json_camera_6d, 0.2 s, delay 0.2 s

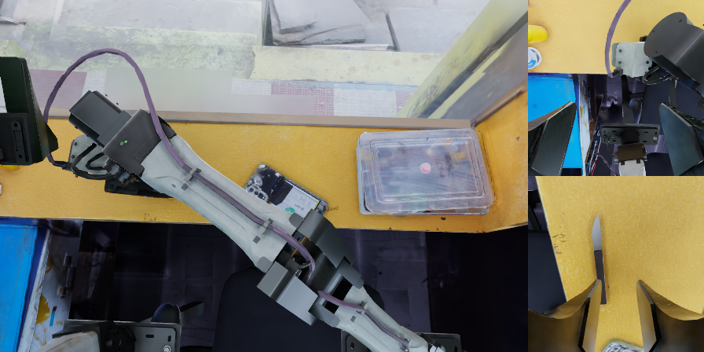R -194 5 672, -35 19 92, 6 -97 22, 36. L -294 -44 418, 0 -24 97, 100 2 0, 87. Camera 703, 0 -27 -96
{"right": {"position": [-0.194, 0.005, 0.672], "rotation": [-0.934, -0.135, -0.330, 0.062, -0.973, 0.221], "gripper": 0.036}, "left": {"position": [-0.294, -0.044, 0.418], "rotation": [0.021, -0.970, -0.244, 1.000, 0.021, 0.003], "gripper": 0.087}}

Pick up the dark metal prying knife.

{"right": {"position": [-0.204, 0.023, 0.687], "rotation": [-0.946, -0.115, -0.302, 0.029, -0.961, 0.274], "gripper": 0.036}, "left": {"position": [-0.294, -0.044, 0.418], "rotation": [0.021, -0.970, -0.244, 1.000, 0.021, 0.003], "gripper": 0.087}}
